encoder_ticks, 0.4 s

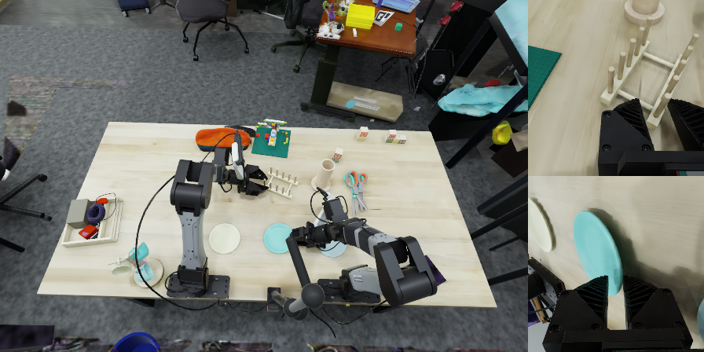R joints 17 74 20 -17 -43 28, 164 -64 22, 3 72 -69, -5 -69 -72, 16. L joints -6 122 65 -6 65 60, 396 39 39, 11 -92 -38, -99 -13 3, 36. Camera -176 46 1004, 53 0 -85, 3 -100 2
2239,2887,2279,1852,1562,2370,16,1983,3441,2790,1977,2783,2727,36

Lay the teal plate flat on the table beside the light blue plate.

2237,2882,2276,1855,1554,2370,16,1984,3434,2788,1981,2783,2725,36
